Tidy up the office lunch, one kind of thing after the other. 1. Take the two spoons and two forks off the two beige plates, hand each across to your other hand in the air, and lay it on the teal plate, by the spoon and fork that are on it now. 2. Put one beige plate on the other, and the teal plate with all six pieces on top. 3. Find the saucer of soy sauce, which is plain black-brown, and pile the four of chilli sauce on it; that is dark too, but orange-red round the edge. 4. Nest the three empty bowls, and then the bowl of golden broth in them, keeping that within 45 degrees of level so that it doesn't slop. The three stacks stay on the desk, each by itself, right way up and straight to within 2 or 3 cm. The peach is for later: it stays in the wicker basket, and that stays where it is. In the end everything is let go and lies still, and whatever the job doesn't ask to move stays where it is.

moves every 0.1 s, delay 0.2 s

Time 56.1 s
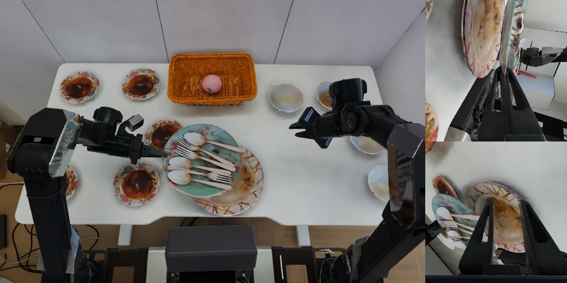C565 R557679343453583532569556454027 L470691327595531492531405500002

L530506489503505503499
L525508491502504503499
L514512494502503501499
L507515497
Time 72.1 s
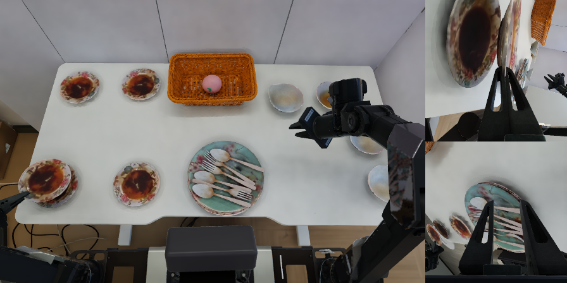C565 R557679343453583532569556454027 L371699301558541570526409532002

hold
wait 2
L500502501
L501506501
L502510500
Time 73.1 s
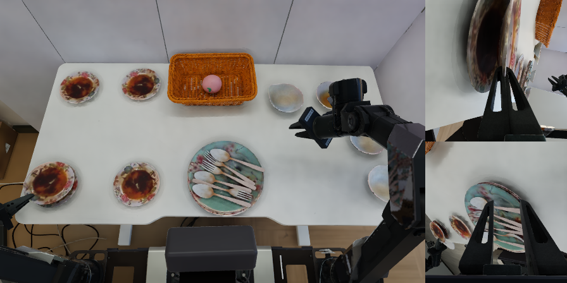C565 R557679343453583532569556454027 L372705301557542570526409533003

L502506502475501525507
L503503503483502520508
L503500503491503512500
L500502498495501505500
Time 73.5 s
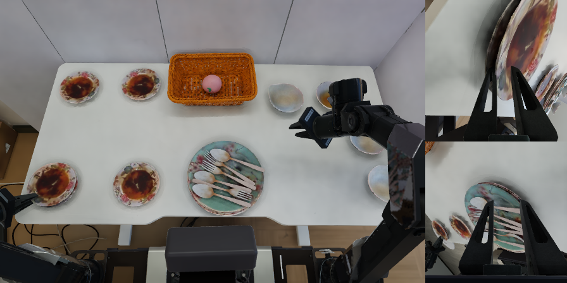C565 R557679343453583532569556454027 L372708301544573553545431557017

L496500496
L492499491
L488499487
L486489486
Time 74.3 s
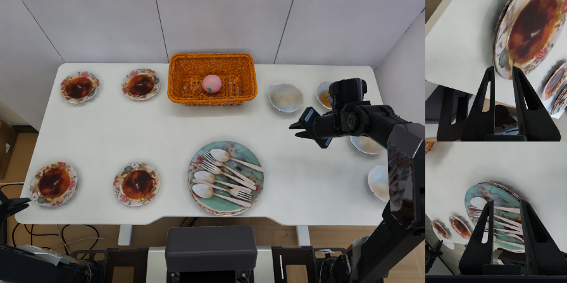C565 R557679343453583532569556454027 L369704296540578547549438561019

L561494507501510494505
L572500509503513493506
L577502510504516493500
L577504509505518493500
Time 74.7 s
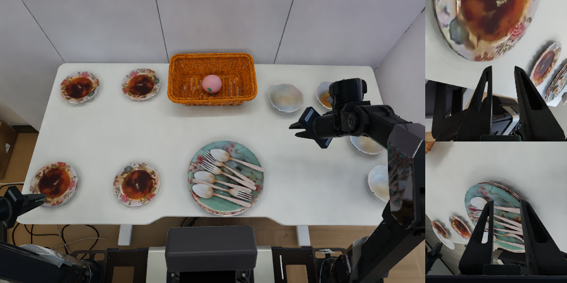C565 R557679343453583532569556454027 L386699298548575545551434555024

L574505508507520493500
L562505505507519494500
L552504502506517495500
L529503500503510497500
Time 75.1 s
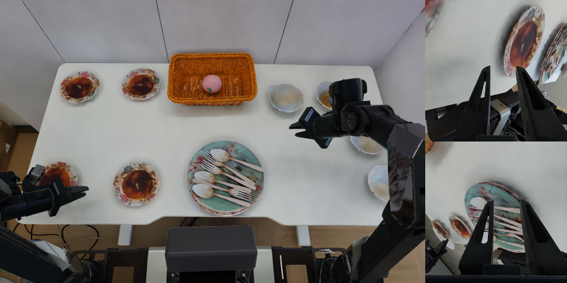C565 R557679343453583532569556454027 L411700303562567540554426539026

L512502499501504499500
hold
hold
hold
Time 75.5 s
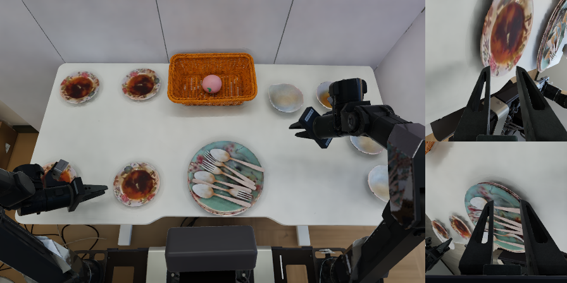C565 R557679343453583532569556454027 L424701305571562534556421526026

L501504499
L502507499499500500500
L506516499
L509523500
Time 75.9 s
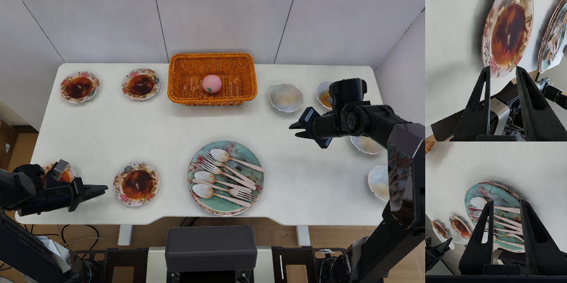C565 R557679343453583532569556454027 L424702305570562535556421526026

L512524499
L513520499
L514512500499501500495
L514507501500502500495
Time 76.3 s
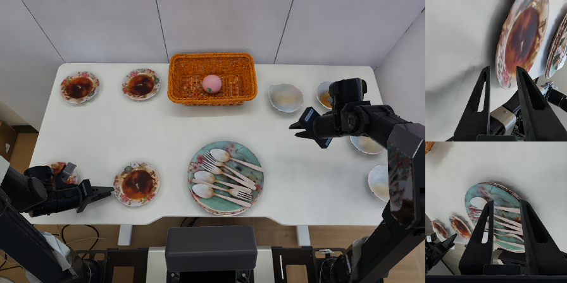C565 R557679343453583532569556454027 L427709306570562535556422527026

L511503502500502500494
L508503502
L505502501500500500479
L503501499500500500480
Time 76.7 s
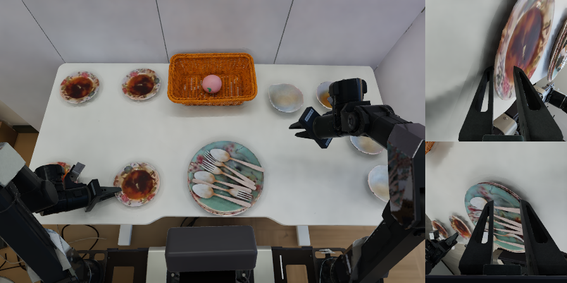C565 R557679343453583532569556454027 L431711307571562534556421527020

L501497499501501497492
L501495499502501494494
L500490500504500488494
L499487501506499484495
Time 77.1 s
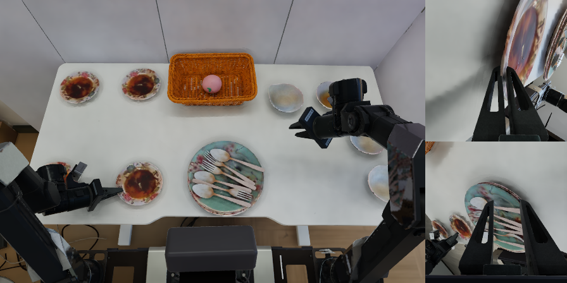C565 R557679343453583532569556454027 L433710307574558535552419525006

L499484501506498482500
L499480501507499480500
L489479503506495485500
L477481506503491491500
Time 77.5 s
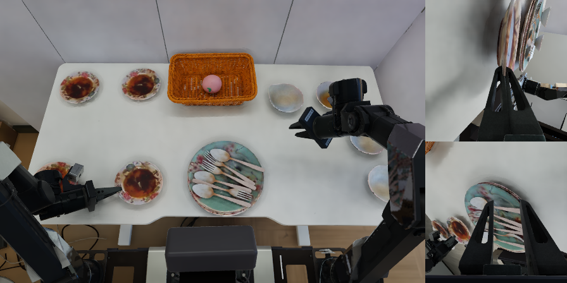C565 R557679343453583532569556454027 L434704306585536539533407515002

L464481506503488496499
L456482507501486498499
L448486506499485499499
L443489505499486501499
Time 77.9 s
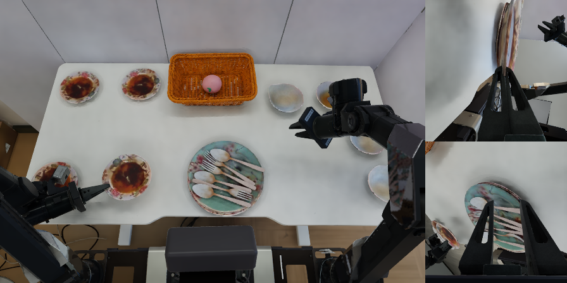C565 R557679343453583532569556454027 L426696307584524549521403513002

L438493503497488500499
L436495501498490501499
L435498499497493501499
L436501497497496502499
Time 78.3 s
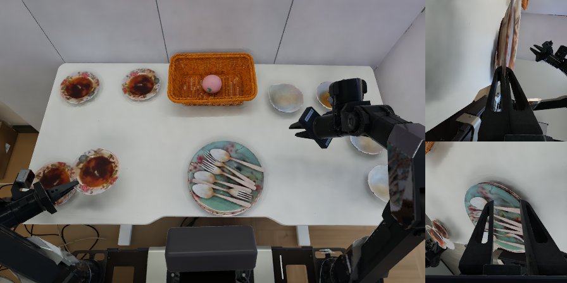C565 R557679343453583532569556454027 L405692307575526561519403517002

L441504496497498504499
L445507495497499506499
L455510495496501508499
L462512495496502509499
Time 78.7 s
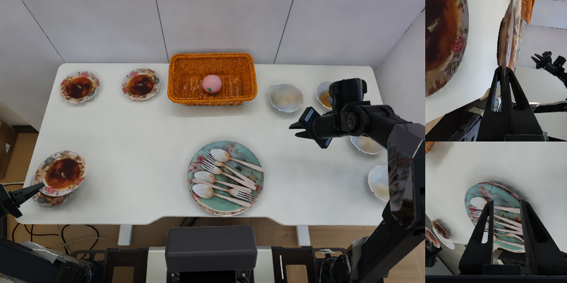C565 R557679343453583532569556454027 L382692305572531563521405523002

L479515497497502505499
L492517499
L500512499
L500505499
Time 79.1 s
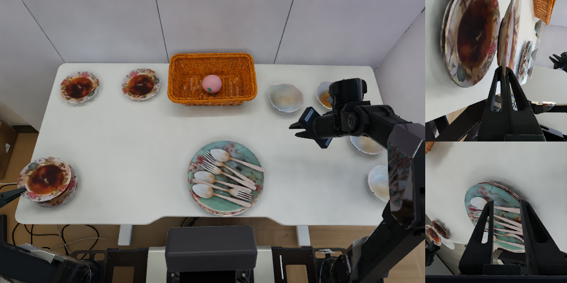C565 R557679343453583532569556454027 L370697303570541559532409526002

hold
hold
hold
L501503499
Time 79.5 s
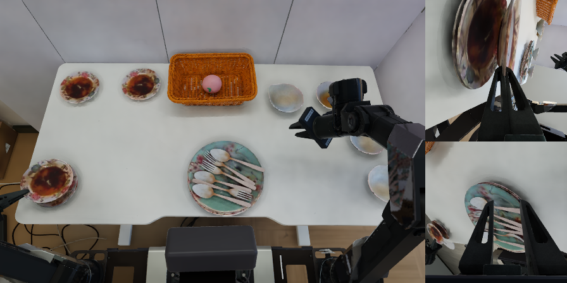C565 R557679343453583532569556454027 L370700303570540559531409526002

L501507499
L500511499
L500513499
L501511500495499507514
L501508500490499513507
L501504501484501524512
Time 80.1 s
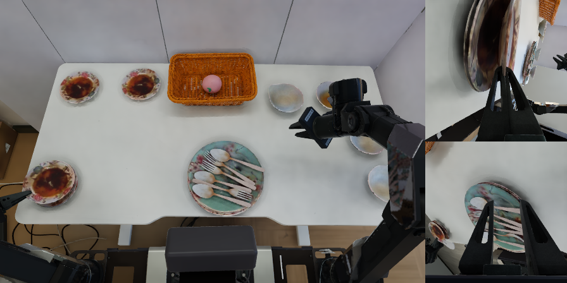C565 R557679343453583532569556454027 L370704303569542559531409528003

L502505503480502530507
L503502504486503523509
L504499504493503514500
L501502499496501505500
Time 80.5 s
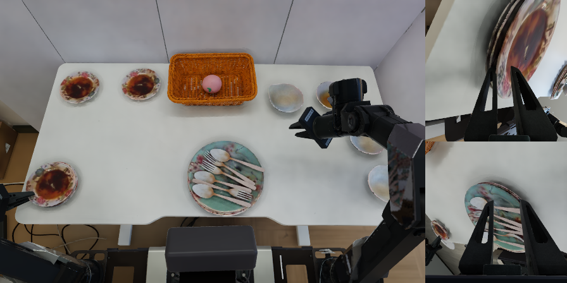C565 R557679343453583532569556454027 L369707302552573545554432549017

L497500496
L490499493
L485498490
L484489489
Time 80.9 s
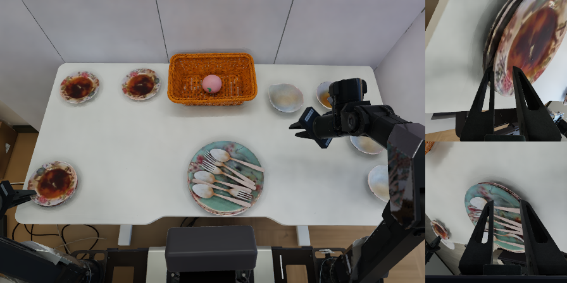C565 R557679343453583532569556454027 L370707302547579540559438552020

L486481491
L490479509501499500500
L493482527502498500500
L499489547502497499500
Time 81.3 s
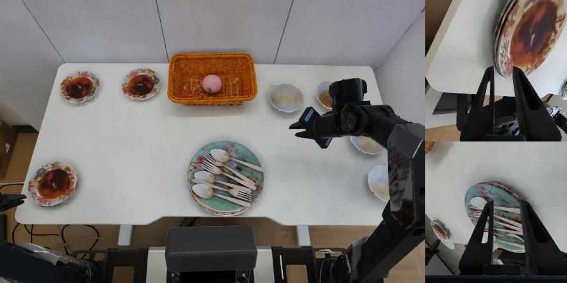C565 R557679343453583532569556454027 L365703298548578540558438553020

L504494559501497498500
L507499571502497498505
L508501577503495498505
L510503581504494498505
